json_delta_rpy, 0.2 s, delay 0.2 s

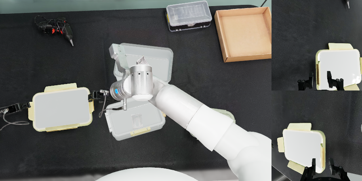R 488 128 60, 15 56 -81, 9 -83 -56, 31. L 466 370 64, 45 -36 -82, 9 -89 44, 33. Camera 107 14 1055, 38 -1 -93, -4 -100 0

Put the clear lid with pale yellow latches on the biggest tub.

{"right": {"position": {"x": -1.7, "y": 8.1, "z": -11.7}, "grip": 0.47}, "left": {"position": {"x": -0.5, "y": -6.2, "z": -12.2}}}
